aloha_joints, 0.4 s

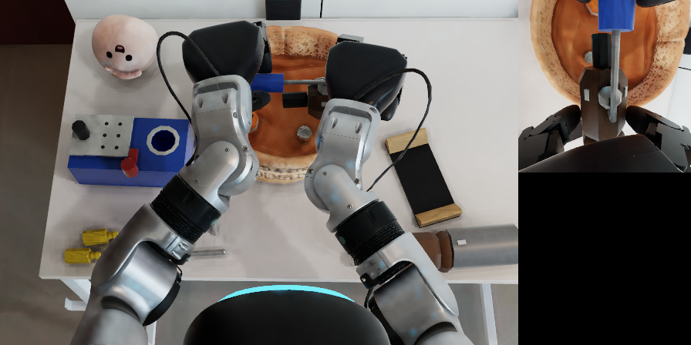R joints -50 -3 28 33 -80 49 24, 428 -74 116, 24 0 -97, 97 2 24, 49, tips -17 55 129, -18 113 126, -50 44 58. L joints -56 10 -35 22 50 51 -25, 425 34 149, 15 -32 -94, 98 -7 18, 21, tips 8 70 122, 10 97 128, 46 41 54. Camera 1 3 849, 40 4 -92, 3 -100 -3
[-0.984, 0.174, -0.619, 0.380, 0.872, 0.883, -0.431, 0.22, 0.008, 0.070, 0.122, 0.010, 0.097, 0.128, 0.046, 0.041, 0.054, -0.876, -0.046, 0.483, 0.584, -1.388, 0.849, 0.425, 0.52, -0.017, 0.055, 0.129, -0.018, 0.113, 0.126, -0.050, 0.044, 0.058]

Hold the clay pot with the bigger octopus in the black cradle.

[-0.921, 0.275, -0.581, 0.305, 0.847, 0.818, -0.444, 0.06, 0.008, 0.070, 0.122, 0.010, 0.098, 0.129, 0.046, 0.041, 0.054, -0.876, -0.046, 0.483, 0.584, -1.388, 0.848, 0.425, 0.02, -0.017, 0.055, 0.128, -0.018, 0.113, 0.126, -0.050, 0.044, 0.058]
